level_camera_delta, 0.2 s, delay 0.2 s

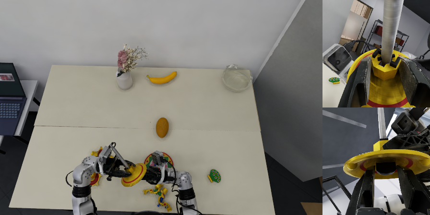R -107 828 160, -80 -60 -5, -56 71 42, 26. L -122 806 170, 94 -30 -18, -30 -41 -86, 32. Camera 1107, -1 89 46, 100 2 0

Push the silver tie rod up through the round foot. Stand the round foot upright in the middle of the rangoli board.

R500497499518530480474 L501502500499500501468
